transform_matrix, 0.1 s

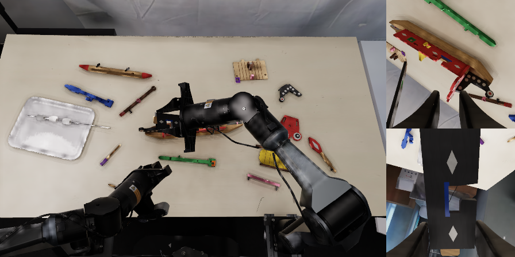R 267 61 282, 8 83 -55, -96 -9 -27, 43. L 166 90 191, 60 -32 -73, -20 82 -53, 16. Camera 7 2 933, 34 -2 -94, 0 -100 2
right matrix: 0.268 -0.960 0.077 0.267 -0.544 -0.085 0.835 0.061 -0.795 -0.265 -0.545 0.282; gripper: 0.043
left matrix: -0.771 -0.202 0.604 0.166 -0.469 0.822 -0.323 0.090 -0.432 -0.532 -0.728 0.191; gripper: 0.016

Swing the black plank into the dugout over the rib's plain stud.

right matrix: 0.125 -0.992 -0.006 0.254 -0.534 -0.072 0.843 0.086 -0.837 -0.102 -0.538 0.263; gripper: 0.000
left matrix: -0.771 -0.145 0.620 0.168 -0.421 0.847 -0.325 0.086 -0.478 -0.512 -0.714 0.176; gripper: 0.017
